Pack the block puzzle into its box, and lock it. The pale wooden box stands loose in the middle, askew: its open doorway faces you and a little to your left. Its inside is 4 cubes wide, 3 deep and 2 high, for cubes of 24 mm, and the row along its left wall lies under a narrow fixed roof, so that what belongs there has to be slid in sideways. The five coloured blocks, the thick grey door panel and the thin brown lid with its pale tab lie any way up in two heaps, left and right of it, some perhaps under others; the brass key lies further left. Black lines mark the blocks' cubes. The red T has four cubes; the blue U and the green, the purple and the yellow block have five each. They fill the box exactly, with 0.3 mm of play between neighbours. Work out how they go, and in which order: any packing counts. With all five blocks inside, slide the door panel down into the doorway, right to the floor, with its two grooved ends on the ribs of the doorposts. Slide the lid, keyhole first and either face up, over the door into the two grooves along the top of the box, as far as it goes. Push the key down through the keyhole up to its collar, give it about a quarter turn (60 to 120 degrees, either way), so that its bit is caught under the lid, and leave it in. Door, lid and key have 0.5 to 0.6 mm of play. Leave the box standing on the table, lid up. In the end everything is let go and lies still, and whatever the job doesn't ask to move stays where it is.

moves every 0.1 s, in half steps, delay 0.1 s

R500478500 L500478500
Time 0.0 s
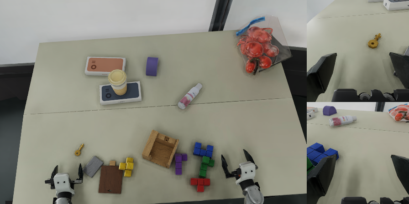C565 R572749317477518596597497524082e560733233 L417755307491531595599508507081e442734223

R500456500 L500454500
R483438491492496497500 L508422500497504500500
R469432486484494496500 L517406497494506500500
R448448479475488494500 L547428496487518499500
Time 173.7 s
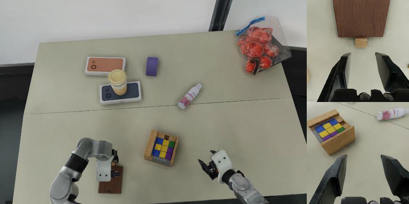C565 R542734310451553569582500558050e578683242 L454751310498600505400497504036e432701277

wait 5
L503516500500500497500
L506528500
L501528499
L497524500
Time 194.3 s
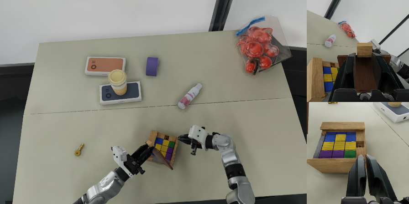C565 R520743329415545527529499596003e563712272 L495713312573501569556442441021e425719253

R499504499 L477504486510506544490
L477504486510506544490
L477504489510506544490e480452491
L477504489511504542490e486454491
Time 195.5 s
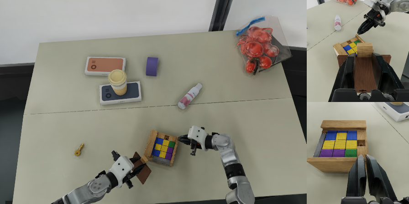C565 R520744328415546526528499596003e563712272 L490719299575543550553505416021e418694251

L489506500518526530490
L489508503518526530490
L490512501517528528490
L490510504517530526490
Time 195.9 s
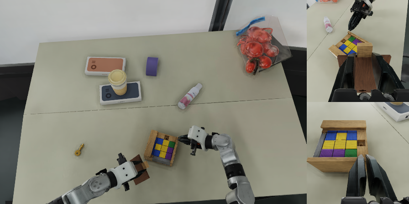C565 R520744328415546526528499596003e563712272 L490720297577550540534520408021e418692252

L489512503515530524490
L490512504515530524490
L491510506517530523490
L491512506515528524490
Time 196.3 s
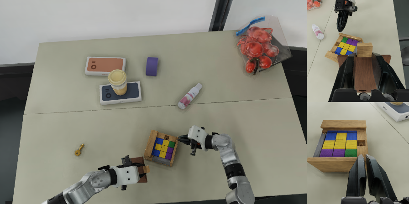C565 R520743328415546526528499596003e563712272 L491722294578557526509531405021e419694255

L490512504515528524490
L490510504517530523490
L491510506515530521490
L494508506515530521490
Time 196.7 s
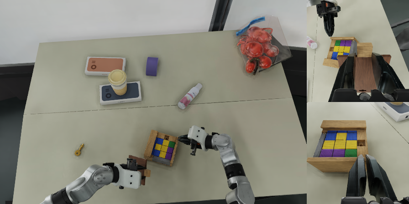C565 R520743328415546526528499596003e563712272 L491724292574566513482538409021e420697259

L494508506517530523490
L493510504517528523490
L493508504515528521490
L496508504515530521490
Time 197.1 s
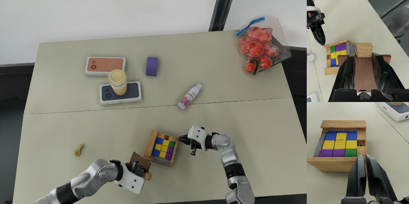C565 R520743328415546526528499596003e563712272 L491726289567574503457542420021e423698264

L496510504515530521490
L496512504515530521490
L496512504515530521490
L497512506514530520490
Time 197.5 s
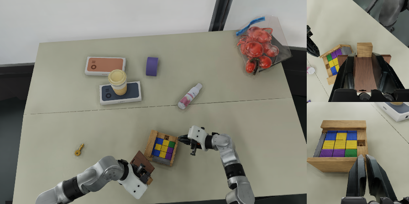C565 R520743328415546526528499596003e563712272 L492729287555584495432541439021e426699270

L497514506514530520490
L499516504514530520490
L499516504517530520490
L499516504517530520490
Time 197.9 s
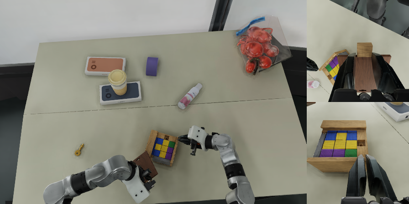C565 R520743328415546526528499596003e563712272 L492732285542590491415535461021e431700276

L499516504517530520490
L500516503515530518490e524480524
L501516504514530520490e524474524
L501518501514530520490
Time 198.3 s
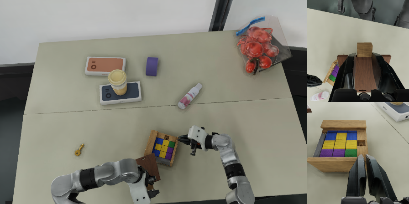C565 R520743328415546526528499596003e563712272 L492734284529595492406527482021e435699280

L503520500511530520490
L501516501514530520490
L503514503515530518490e534474523
L504514504515530518490e535466521
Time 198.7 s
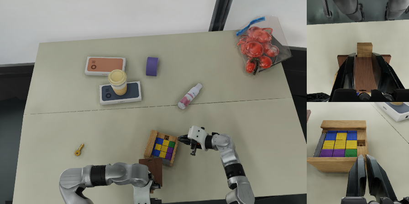C565 R520743328415546526528499596003e563712272 L493738282513599495401513510021e442696285

L504520501514530520490
L506524497511530520490
L504524507510518513490
L504520513506506506490e517482506
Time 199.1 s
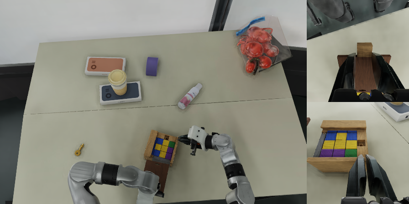C565 R520743328415546526528499596003e563712272 L493742281501600500404501529021e448693288

L504518516504500501490e508474503
L504516513
L506516509
L508514511503498497490
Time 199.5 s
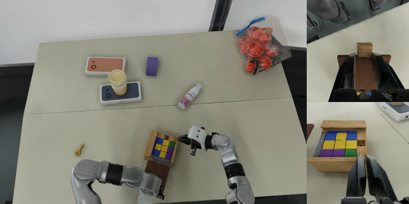C565 R520744328415546526528499596003e563712272 L493746281499600501405499532021e450691288

L508514511e511490503
L508510514e510484501
L506504514501494499490
L507500510501494499490
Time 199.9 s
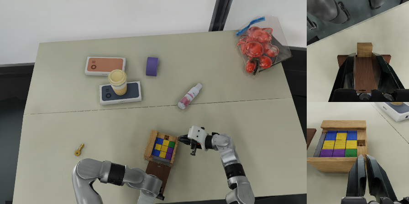C565 R520744328415546526528499596003e563712272 L493748281499600501406498533021e451690289

L508496511503494497490
L510494513503494497490
L508494514501494496490
L508494511501496496490
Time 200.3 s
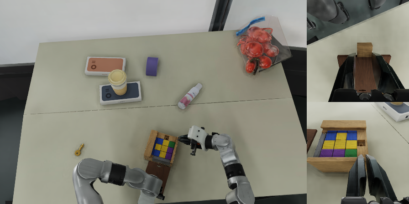C565 R520744328415546526528499596003e563712272 L493748282499600502405498532021e452690289

L506496506
L503498503
hold
hold
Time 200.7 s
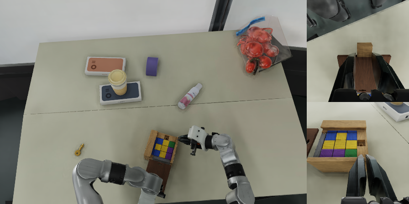C565 R520744328415546526528499596003e563712272 L494747282500600502405499531021e451690289

hold
R500504497 L500498506500498500490
R500510497 L501498510
R500514497 L500498508
R503518497500498500500
R506520494
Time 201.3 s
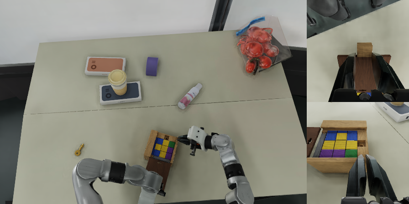C565 R520744329415546526528498596003e563713272 L494747284500600502405499530021e451689289

R504520493 Le506486500
R504520493 Le506486500
R501520493 L497502500
R504520493 L497504497
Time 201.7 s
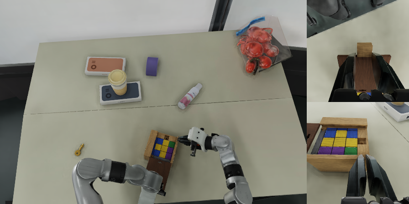C565 R520745328414544526527496596003e562713272 L494747284500600502405500530021e452688289

R504520493
R503518492494500497500
R503520492494502497500
R503520492494502497500
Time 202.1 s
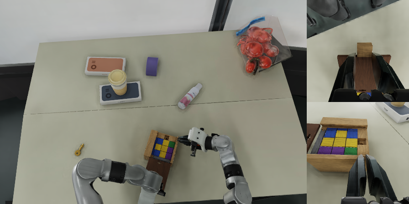C565 R520745328414544526527495596003e562714272 L494747284500600502405499530021e452688289

R504518493493502496500
R504518493493500496500
R504518493493500496500
R504518493494500497500
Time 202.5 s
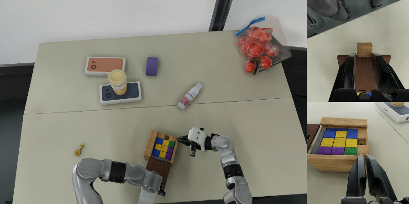C565 R520746328414544526527496596003e562714272 L494747284500600502405499530021e452688289

R504518493494500497500
R504518493494500497500
R504518493493502496500
R504516493493502496500
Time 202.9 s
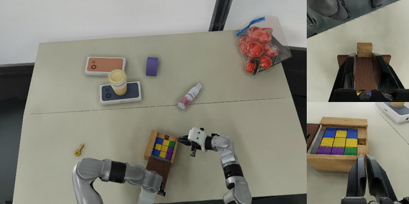C565 R520746328414544526527495596002e562714272 L494747284500600502405499530021e452688289

R503516492493500496500
R503518492494500497500 L503498503501498501490
R504518493494500497500 L503498506
R504518493494500497500 L503498506
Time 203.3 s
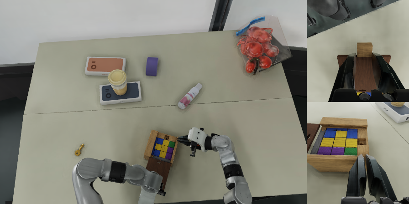C565 R520746328414544526527496596002e562714272 L494747284500600502404499529021e452687289

R504518493494500497500 L503500506
R504518493494502497500 L503502503
R504518493493502496500
R503516492493500496500 L501502501
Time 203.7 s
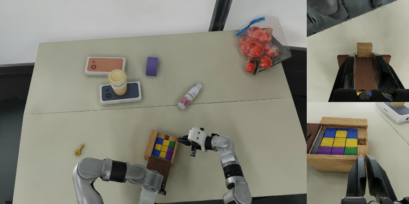C565 R520746328414544526527495596002e562714272 L495747284500600502404499529021e452687289

R503518492493500496500 L500502503
R504518493494500497500 L500504503
R504518493494500497500 L501504501
R504518493494502497500 L503500506e507492501
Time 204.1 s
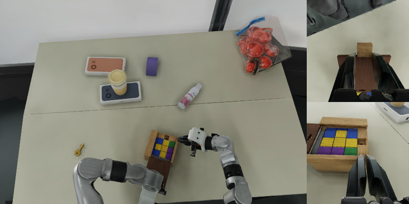C565 R520746328414543526526495596002e562714272 L495747285499600502404499529021e453687289

R503516492493502496500 L504498507e507490501
R503516492493500496500 L501498504
R503518492494500497500
R504518493494500497500
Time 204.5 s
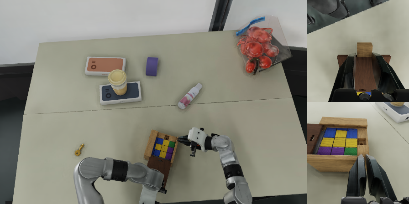C565 R520746328414544526527495596002e562714272 L495747286499600503404499529021e453686289

R504518493494500497500
R504518493494500497500
R504518493493502496500
R504518493493502496500
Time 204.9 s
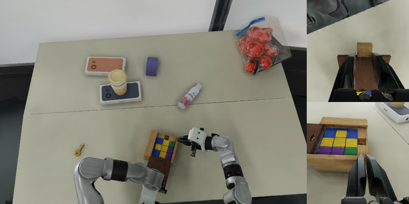C565 R520746328414544526527495596002e562714272 L495747286499600503404499529021e453686289

R503518492493500496500
R503516492494500497500
R504516493494500497500
R504518493494500497500 L501500507
R504518493494500497500 L503500514
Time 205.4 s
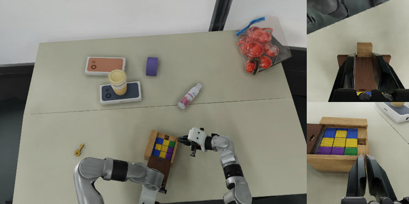C565 R520746328414544526527495596002e562714272 L495747286499600502404499529021e453686289

R504518493493502496500 L504502516503498500490
R504518493493502496500 L504502516
R503518492493500496500 L506500517
R504518493494500497500 L504500516
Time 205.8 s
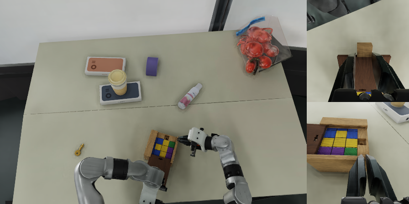C565 R520746328414544526527495596002e562714272 L496747288500600503404499528021e454686289

R504518493494500497500 L504500516
R504518493493502496500 L506500517
R504516493493502496500 L506500517
R503516492493500496500 L504500518
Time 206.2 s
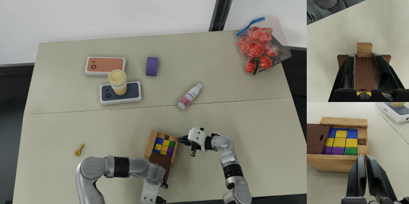C565 R520746328414544526527495596002e562714272 L496747291500600503404499528021e455687289

R504518493494500497500 L504500518
R504518493494500497500 L506500517
R504518493494502497500 L506500517
R504518493493502496500 L504500518
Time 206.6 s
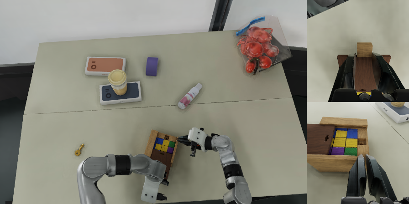C565 R520746328414544526527495596002e562714272 L497747293500600503404499528021e456687289

R503516492493500496500 L504500516
R504518493493500496500 L506500517
R504518493494500497500 L504500518
R504518493494500497500 L504500518
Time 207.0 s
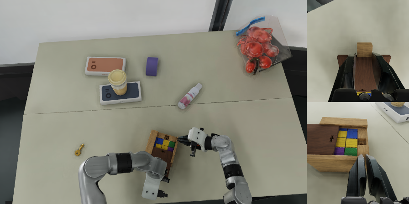C565 R520746328414544526527496596002e562714272 L498747295499600503404499528021e457687290

R504518493494502497500 L506500517
R504518493493502496500 L504500518
R503516492493500496500 L504500516
R504518493494500497500 L506500517
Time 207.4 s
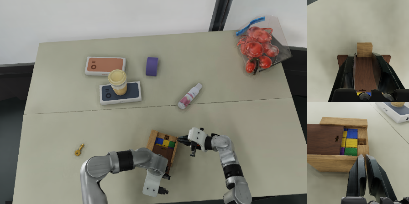C565 R520746328414544526527495596002e562714272 L498747298500600503404499529021e458687290

R504518493494500497500 L504500518
R504518493494502497500 L504500518
R504516493493502496500 L504500518
R503516492493500496500 L504500518
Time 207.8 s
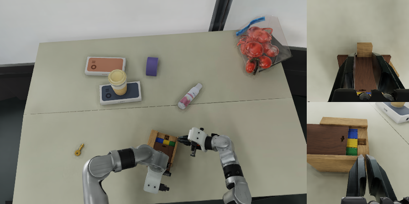C565 R520746328414544526527495596002e562714272 L499747300499600503404499529022e460688290

R504518493493500496500 L504500516
R504518493494500497500 L504500518
R504518493494500497500 L504500518
R504518493494502497500 L504500518
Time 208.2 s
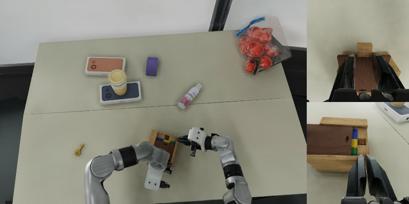C565 R520746328414544526526495596002e562714272 L500747303499600503404498529021e462688290

R504518493493502496500 L504500518
R503518492493502496500 L504500518
R504518493494500497500 L503500517
R504518493494500497500 L503500517
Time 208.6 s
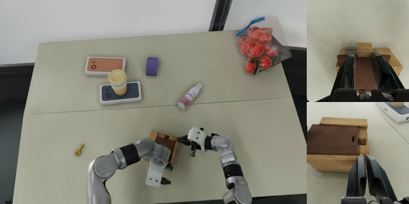C565 R520746328414544526527496596002e562714272 L501747305499600503404498529021e463689290

R506518492494500497500 L504500518
R504518493493502496500 L503500517
R504516493493502496500 L503500517
R504518493493500496500 L503500517
